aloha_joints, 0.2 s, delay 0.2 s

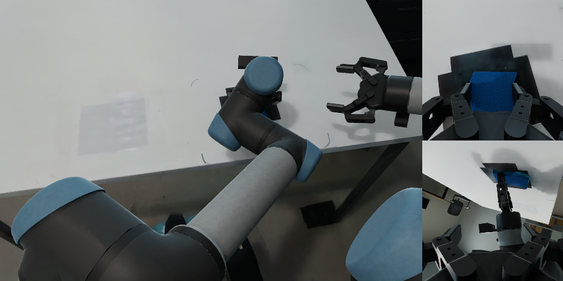R joints -223 -70 94 -88 -22 41, 653 -355 168, 50 80 -33, -85 40 -33, 85. L joints -224 -45 69 -136 -75 -32, 744 -192 20, 44 -7 -90, -16 -99 -1, 55. Camera 136 -9 856, 51 -6 -86, -12 -99 0
[-3.904, -0.780, 1.196, -2.371, -1.316, -0.551, 0.65, -3.885, -1.213, 1.646, -1.538, -0.381, 0.710, 1.00]

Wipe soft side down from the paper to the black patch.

[-3.862, -0.798, 1.081, -2.195, -1.466, -0.658, 0.18, -3.885, -1.213, 1.646, -1.538, -0.381, 0.710, 1.00]
